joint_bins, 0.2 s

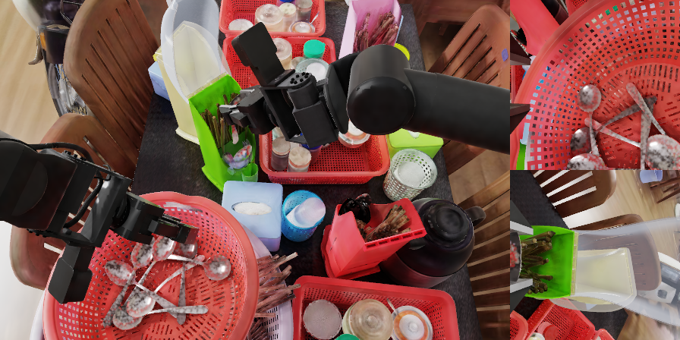R joints -74 -44 76 -102 -99 36 -38, 575 -66 315, 68 34 -64, 45 -89 1, 43. L joints -89 48 -89 -100 -69 -66 1, 387 84 281, -8 -56 -83, 71 55 -44, 39. Camera 142 35 880, 46 -14 -88, -30 -95 0

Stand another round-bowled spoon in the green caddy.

128 128 128 128 128 128 128 76 128 125 126 111 68 124 178 95
